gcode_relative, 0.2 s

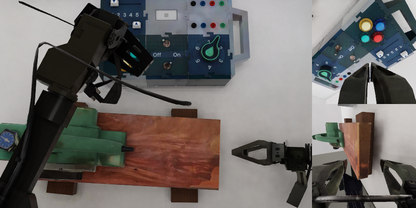R 327 -209 74, 6 92 -39, -1 -39 -92, 69. L 540 42 218, 24 -12 -96, 69 72 9, 0. Camera 295 -14 907, 17 -1 -98, -1 -100 0

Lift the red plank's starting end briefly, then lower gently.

T1 G91 G1 X-1.8 Y16.8 Z-6.5 A0.0 B-0.1 C-0.1 S70.3
T2 G91 G1 X-0.4 Y0.5 Z0.2
